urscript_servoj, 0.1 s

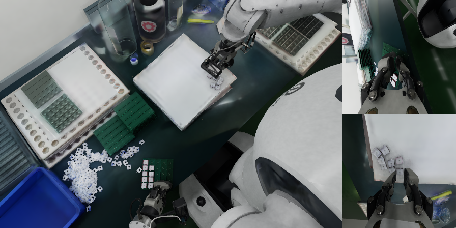R joints -18 -41 4 -103 -30 -39 64, 358 -146 79, -3 24 -97, 99 12 -1, 20. L joints 133 -40 -95 -99 145 1 49, 163 285 13, 30 -76 -57, -65 28 -71, 0. Camera 158 261 819, 23 -20 -95, -66 -75 0
servoj([-0.3075, -0.7127, 0.0620, -1.8044, -0.5205, -0.6861, 1.1175]) # right
rq_move(213) # right
servoj([2.3218, -0.7045, -1.6508, -1.7243, 2.5369, 0.0106, 0.8620]) # left
rq_move(255) # left

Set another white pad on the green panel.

servoj([-0.2936, -0.7067, 0.0635, -1.8183, -0.5020, -0.6848, 1.1326]) # right
rq_move(214) # right
rq_move(254) # left
